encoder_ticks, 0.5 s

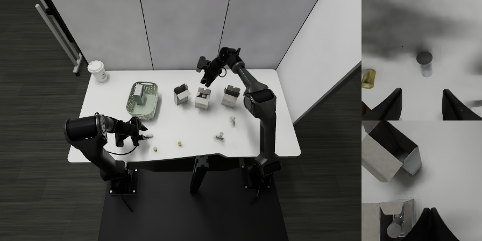R joints 21 128 -119 21 67 -58, 461 -86 157, 16 43 -89, 94 -33 1, 0. L joints 13 91 -23 -64 41 -32, 212 220 63, 16 -55 -82, 98 16 9, 40. Camera -197 49 934, 48 -1 -88, -3 -100 -1
2286,3506,698,2289,2809,1385,0,2192,3086,1784,1324,2519,1686,40

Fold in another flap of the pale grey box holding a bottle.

2285,3506,697,2288,2809,1384,0,2247,3130,1770,1313,2561,1664,42
